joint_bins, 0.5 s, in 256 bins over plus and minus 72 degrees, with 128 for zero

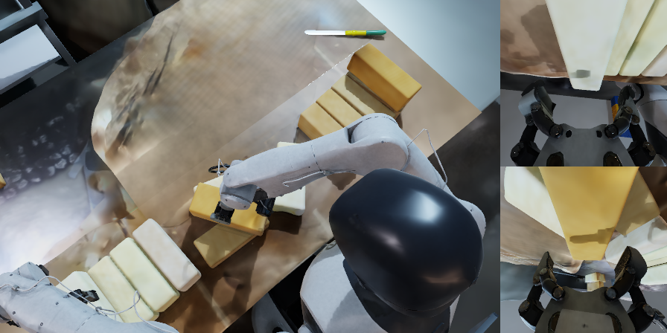R joints 46 -103 -40 -78 -114 -27 -47, 413 107 181, 18 10 -98, -57 82 -2, 119. L joints -48 -51 93 -49 -58 -24 -83, 404 590 239, -19 8 -98, 5 -99 -9, 120. Camera 158 218 1257, 26 -21 -94, -62 -78 0

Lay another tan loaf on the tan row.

115 128 129 132 119 124 131 255 128 128 128 128 128 128 128 255
